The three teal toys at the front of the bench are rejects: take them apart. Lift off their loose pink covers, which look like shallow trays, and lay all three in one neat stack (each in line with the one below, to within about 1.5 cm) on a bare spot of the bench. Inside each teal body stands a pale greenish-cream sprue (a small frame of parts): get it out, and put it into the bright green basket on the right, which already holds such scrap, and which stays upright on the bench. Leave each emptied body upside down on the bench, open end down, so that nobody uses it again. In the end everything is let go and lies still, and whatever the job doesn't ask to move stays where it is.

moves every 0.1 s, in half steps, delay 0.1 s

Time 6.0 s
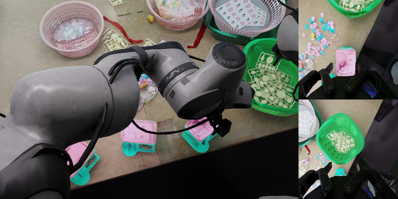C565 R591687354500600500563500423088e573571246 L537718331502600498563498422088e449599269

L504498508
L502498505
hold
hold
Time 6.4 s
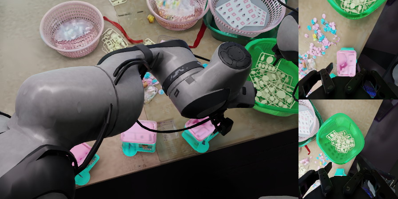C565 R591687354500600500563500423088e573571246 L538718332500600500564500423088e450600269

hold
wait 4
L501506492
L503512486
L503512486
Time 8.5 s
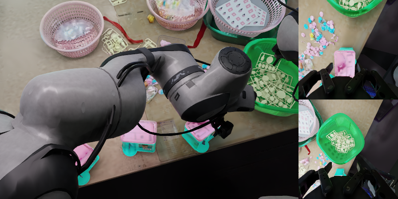C565 R591687354500600500563500423088e573571246 L538721331500600500564500423088e451600270

L498500499
L498500499
L498502499
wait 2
L500502500
L500502500500502500460
L500502500500502500460
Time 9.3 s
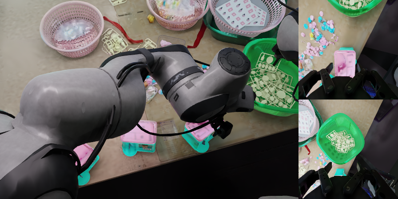C565 R591687354500600500563500423088e573571246 L538721331500600500564500423087e451601270

L500502500500502500460
L500502500500502500460
L500492500500502500460
L498482499500502500460
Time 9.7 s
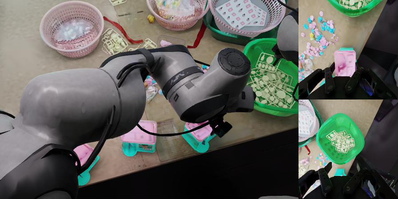C565 R591687354500600500563500423088e573571246 L538721331500600500564500423072e451600269

R489502496500498500460 L488462498500502500460
R479506492500498500460 L478442496
R458514480500500500460 L451436488
R441522469500500500460 L427436479
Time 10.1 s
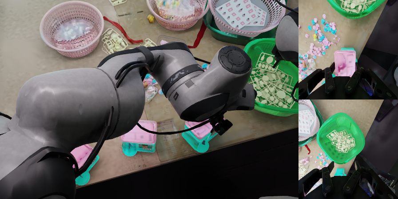C565 R590687354500600500564500423071e573571246 L537718332500600502564502423072e450598268

R449520470500502500462 L433454475494500500490
R440524467501504503472 L422468469492498499490
R432526464503506503482 L419480465492496499490
R444522468503506503491 L437488468493496497490
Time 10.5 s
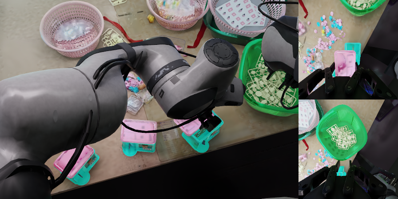C565 R583690351501600499566498425033e573571244 L527711332498600503565503424072e445591263

R436524465503506503500 L431490468495492496490
R431524463503508503500 L427490468495488496490
R442520467503508503500 L441490469495490496490
R436524465503508503500 L432488470495488496490
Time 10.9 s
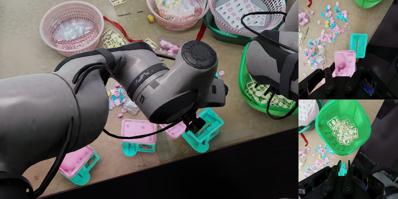C565 R574693347501600498566498425028e572571241 L516711330498600501569502428072e441587258

R431526461503506503500 L428488469498484495490
R444522468503506503500 L444488473498488495490
R439524464503506503500 L434490471497486497490
R435524463503508503500 L428488469497482497490
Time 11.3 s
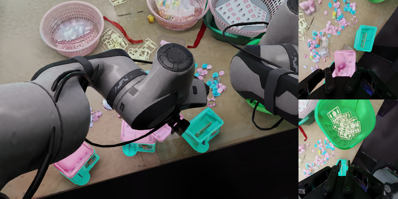C565 R565696343501600499566498425028e571572239 L506711328498600501575502434072e438582252

R445520469503508503500 L446490473497486497490
R440524467504506501500 L437490474497484497490
R434526465503506503500 L431490474498484495490
R445522469501508503500 L446490478498488495490
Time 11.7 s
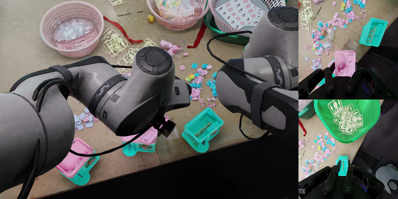C565 R557699339501600499566499425028e571572237 L495711325498600500581502441072e436579246

R441524465501508503500 L436490476500486496490
R437526463501508503500 L430490476499482497490
R447524470501506503500 L446492478499486497490
R444532468501506503500 L438492479499486497490
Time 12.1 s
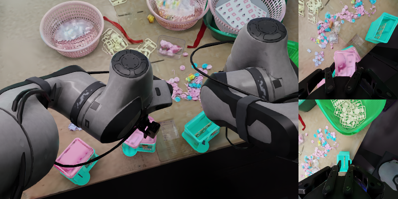C565 R548702335501600499566499424028e571572237 L485711323499600500586501449072e435576240

R440538467501508503500 L431492478500484496490
R450536473501508503500 L445492481500486496490
R453548472499506502500 L436492482499484497490
R456556475499506504500 L430492480499482497490
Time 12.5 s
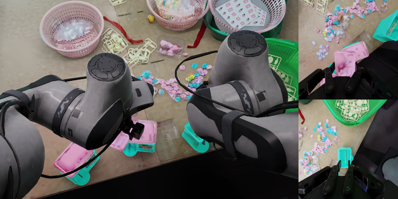C565 R541705331501600500566499424028e570572237 L476711321499600500590501457072e435574235

R465550480499508504500 L449494483500488496490
R474552484499508504500 L441494482500486496490
R482550487499508504500 L433494479500484496490
R487540489497508503500 L447494482500488496490
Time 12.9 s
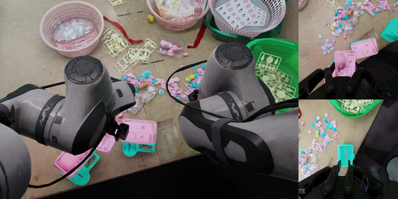C565 R536711329501600501566500425028e569571242 L464711319499600500594501467072e435573229

R489530489497506503500 L440494484501486498490
R492520493499506502500 L434494482501482498490
R491514495499506502500 L450496485500486496490
R493510495499506502500 L442496483500484496490
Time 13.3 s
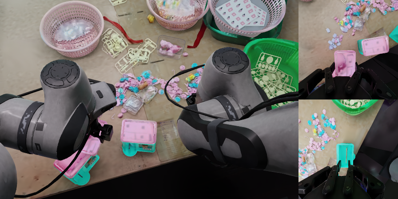C565 R535715328501600500566500425028e568571246 L453710317498600500597502476072e435572225

R496508494499508502500 L436496482500484496490
R495508496499508502500 L450496485500488496490
R495508496499506502500 L442496485500486496490
R496508494 L435496484500484496490
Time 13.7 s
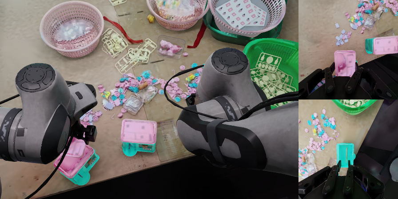C565 R534715328501600500565500424028e568571246 L443710315498600500599502485072e435571222

R500506496 L451496488500488496490
R501504498 L443498487501486496490
L437498485501482496490
L451498488500486496490
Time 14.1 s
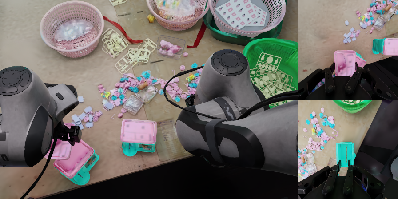C565 R534716328500600500564500423028e568571247 L433710313498600500600502494072e434571220

L443500487500484496490
L436502489500484496490
L452504491500488496490
L445512492500486496490
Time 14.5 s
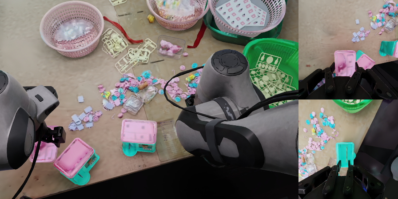C565 R534716328500600500563500423028e568571247 L422710311498600500600502504072e434571218

L439520492500484496490
L453518495500488496490
L447532499500486496490
L444546502499484497490
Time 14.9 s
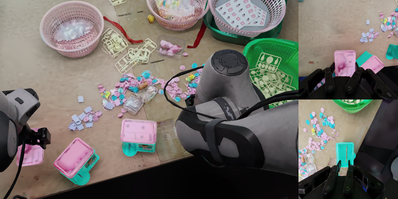C565 R534716328500600500563500423028e568571247 L413712309499600501599501514072e432571219

L456542505499488497490
L453556506497486497490
L452566510497484497490
L463556512497488497490
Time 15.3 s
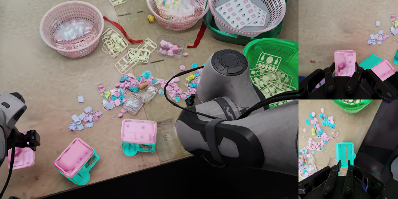C565 R534716328500600500563500423028e567571247 L404717308499600501598501521072e428572224

L460564515497490497490
Re492502493 L461566519497492497490
Re492502493 L466558523497494497490
L467558524497496497490
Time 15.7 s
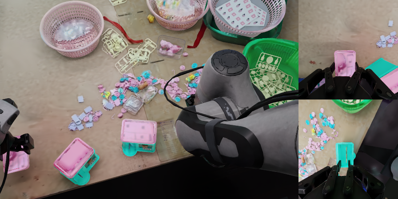C565 R534716328500600500563500422028e567571247 L398724307498600501596501527072e422573231

L469554525
L474550524
L476544523
L479538522
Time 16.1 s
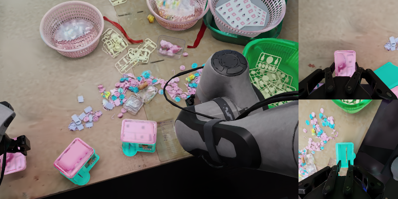C565 R534716328500600500563500422028e566571247 L393731308498600501596501528072e416576237

L484530520
L487526518
L487526518
L487526518
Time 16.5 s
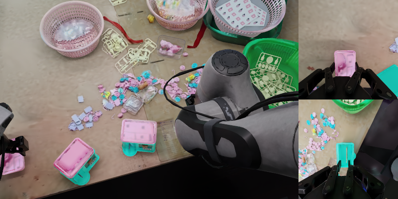C565 R534716328500600500564500423028e566571246 L391734309499600500596501528072e413577240

L487528518
L489526517
L492520516
L496516518
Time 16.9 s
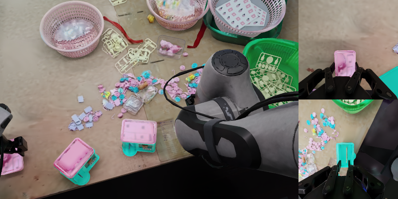C565 R534716328500600500564500423028e566571246 L389736309499600500596501528072e411578242

L496512516
L496512516
L497512514
L498512512
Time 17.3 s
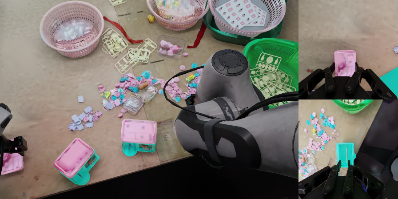C565 R534716328500600500564500423028e566571246 L389736309499600501596501528072e411579243

L501510509
L502506505
L504500501
L504496500
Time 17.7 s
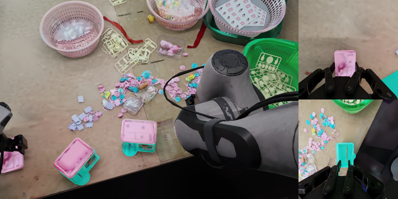C565 R534716328500600500564500423028e566571246 L388738311500600500596500528072e409580245

L503494497
L501494496
L500496496
L500496496
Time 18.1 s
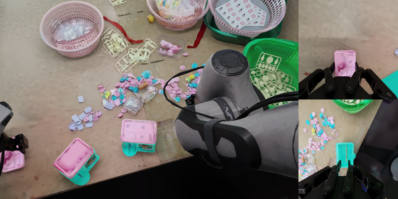C565 R534716328500600500564500423028e566571246 L389738311500600500596500528072e409580245

L500496496
L500496496
L500496496
L500496496
L500496496
L499496497
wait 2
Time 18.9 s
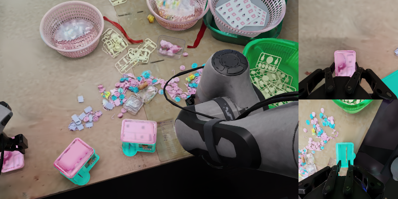C565 R534716328500600500564500423028e566571246 L389738311500600500596500528072e409580244

hold
hold
hold
R502506501500500500484 L501508496
R503512499500500500484 L501514496
